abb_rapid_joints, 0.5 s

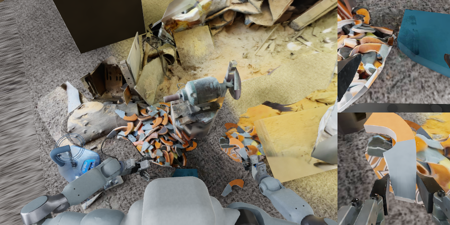R joints -102 20 20 96 58 3 4, 368 -454 179, 71 9 -69, 19 -98 7, 34. L joints 40 -25 35 -106 -29 9 31, 321 90 232, 13 -72 -68, -98 -18 0, 101. Camera 0 11 1560, 45 -1 -89, -5 -100 -2
T_ROB_R: MoveAbsJ [-101.9,20.2,19.9,96.0,58.1,3.3,4.2], vmax, fine, tool0;
T_ROB_R: g_MoveTo 34.3;
T_ROB_L: MoveAbsJ [39.5,-24.7,35.2,-106.2,-28.7,8.6,30.8], vmax, fine, tool0;
T_ROB_L: g_MoveTo 100.5;

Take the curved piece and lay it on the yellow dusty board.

T_ROB_R: MoveAbsJ [-99.9,23.9,22.7,89.3,64.8,3.2,5.2], vmax, fine, tool0;
T_ROB_R: g_MoveTo 0.0;
T_ROB_L: g_MoveTo 101.4;
